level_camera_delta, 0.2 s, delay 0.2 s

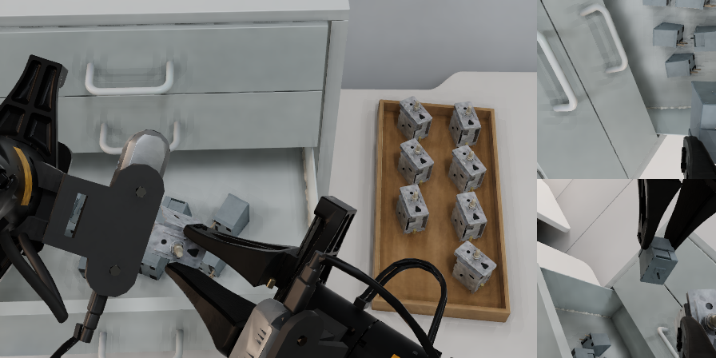R -43 474 290, -80 1 59, 43 -68 59, 22. L -152 461 333, -3 83 56, -30 53 -80, 20. Camera 765, 1 80 60, 100 -1 0

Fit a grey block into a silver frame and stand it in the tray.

R502502500499500500478 L512477488510535523480
